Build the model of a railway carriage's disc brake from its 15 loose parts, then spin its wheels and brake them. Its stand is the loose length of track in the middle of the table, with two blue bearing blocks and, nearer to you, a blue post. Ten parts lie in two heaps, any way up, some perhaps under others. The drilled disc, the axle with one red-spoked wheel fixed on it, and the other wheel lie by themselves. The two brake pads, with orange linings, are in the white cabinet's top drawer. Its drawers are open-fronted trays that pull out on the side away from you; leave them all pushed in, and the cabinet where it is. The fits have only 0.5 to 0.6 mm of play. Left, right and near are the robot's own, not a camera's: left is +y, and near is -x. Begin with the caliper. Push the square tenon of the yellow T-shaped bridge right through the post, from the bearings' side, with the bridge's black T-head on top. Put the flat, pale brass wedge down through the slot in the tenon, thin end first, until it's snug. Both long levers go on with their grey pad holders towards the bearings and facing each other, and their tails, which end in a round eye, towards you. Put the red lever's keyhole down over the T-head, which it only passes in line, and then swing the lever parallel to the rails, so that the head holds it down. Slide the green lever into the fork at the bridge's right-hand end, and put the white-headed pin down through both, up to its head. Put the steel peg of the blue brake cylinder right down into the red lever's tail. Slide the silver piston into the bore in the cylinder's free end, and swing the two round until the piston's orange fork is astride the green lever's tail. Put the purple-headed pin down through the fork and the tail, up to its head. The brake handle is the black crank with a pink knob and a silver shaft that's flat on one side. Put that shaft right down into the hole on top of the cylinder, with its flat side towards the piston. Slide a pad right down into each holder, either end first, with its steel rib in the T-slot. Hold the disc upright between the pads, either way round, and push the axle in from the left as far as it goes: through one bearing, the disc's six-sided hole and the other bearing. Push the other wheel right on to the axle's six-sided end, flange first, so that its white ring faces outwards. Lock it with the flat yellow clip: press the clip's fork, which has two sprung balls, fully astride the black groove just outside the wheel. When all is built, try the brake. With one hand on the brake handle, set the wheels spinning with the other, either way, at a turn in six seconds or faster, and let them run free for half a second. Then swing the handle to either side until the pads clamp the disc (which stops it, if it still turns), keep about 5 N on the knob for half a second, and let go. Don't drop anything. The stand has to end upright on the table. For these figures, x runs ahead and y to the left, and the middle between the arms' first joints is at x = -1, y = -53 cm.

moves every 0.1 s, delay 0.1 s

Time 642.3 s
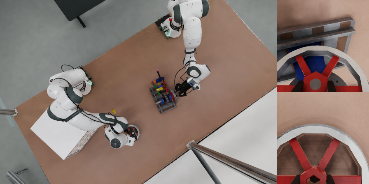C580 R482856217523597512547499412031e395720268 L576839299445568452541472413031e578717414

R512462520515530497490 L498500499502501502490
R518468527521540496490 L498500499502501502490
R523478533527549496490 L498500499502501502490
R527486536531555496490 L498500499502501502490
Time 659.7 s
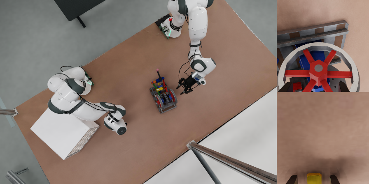C580 R443866264471587541418500443042e399714278 L583828306447570451542471414059e582709424

hold
hold
hold
hold
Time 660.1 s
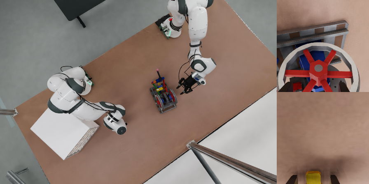C580 R442866264471587541418500443042e399714278 L583828306447569451542471414059e582709424

hold
R500501500
hold
R500502500
R501502500
R501502500
R501502500
R501502500
R501502500
R501502500
R501502500
R501502500
R501502500
R501502500
R501502500
R501502500
R501502500
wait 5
R501499499500500500460
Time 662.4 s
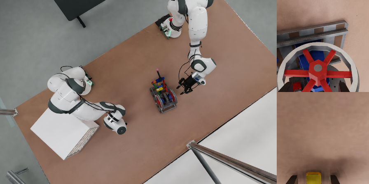C580 R442866264471587541418500443042e399714278 L583828306447569451542471414059e582709424

R501499499500500500460
R501499499500500500461
R499500500501500500478
R499500500501500500483
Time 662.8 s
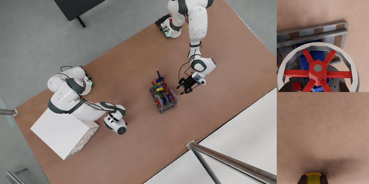C580 R443866264472587541418500443017e399714278 L583828306447569451542471414059e582709424

R499500500501500500483
R499500500501500500483
hold
hold
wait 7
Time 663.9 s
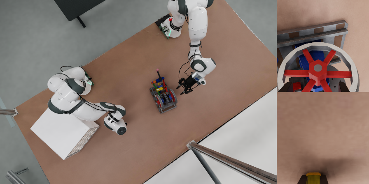C580 R443866264471587541418500443017e399714277 L583828306447569451542471414059e582709424

R499497501 L497498500497504496500
R500494501 L495495500495508493500
R501483501 L489489499489516484500
R502472501 L483484498485523476500
R512459503501498495490 L477477499481533467500
